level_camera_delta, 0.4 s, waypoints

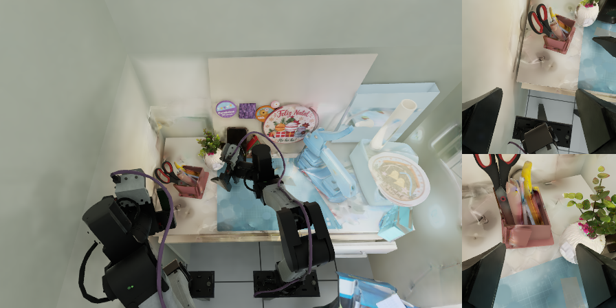R -66 836 439, -92 22 33, 33 -7 94, 82. L -220 633 224, -13 56 82, 99 0 16, 87. Camera 985, -2 86 51, 100 2 0

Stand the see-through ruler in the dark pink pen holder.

R569515479485494453501 L500500500500500500501
